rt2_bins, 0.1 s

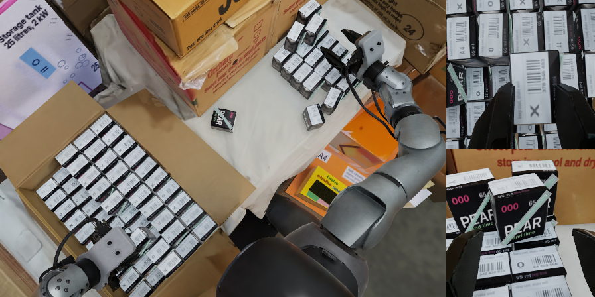R 201 -486 116, 95 -21 -25, -21 -98 -1, 60. L 255 129 172, -12 -56 -82, -98 19 2, 24. Camera 155 -19 854, 12 -15 -98, -78 -63 0

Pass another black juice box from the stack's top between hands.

0 133 127 125 128 128 128 64 128 127 119 128 129 128 200
